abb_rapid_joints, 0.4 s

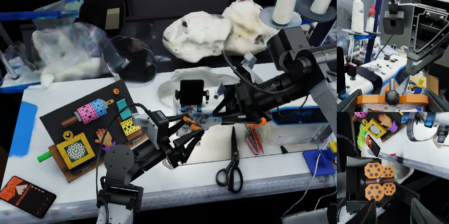R joints 7 81 96 -88 -47 16, 237 -57 319, 11 74 -66, 4 -67 -75, 35. L joints -16 52 20 47 47 -25, 234 15 293, 43 -88 17, -89 -39 24, 58. Camera -95 109 820, 58 -7 -81, -13 -99 0
T_ROB_R: MoveAbsJ [7.4,80.7,96.2,-87.9,-46.5,15.5], vmax, fine, tool0;
T_ROB_R: g_MoveTo 35.4;
T_ROB_L: MoveAbsJ [-15.7,52.0,19.6,47.1,46.9,-24.8], vmax, fine, tool0;
T_ROB_L: g_MoveTo 58.2;

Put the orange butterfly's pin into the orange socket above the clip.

T_ROB_R: MoveAbsJ [7.3,80.5,96.5,-87.6,-46.7,15.9], vmax, fine, tool0;
T_ROB_R: g_MoveTo 36.3;
T_ROB_L: MoveAbsJ [-13.7,45.7,25.9,18.1,31.2,-24.6], vmax, fine, tool0;
T_ROB_L: g_MoveTo 45.3;
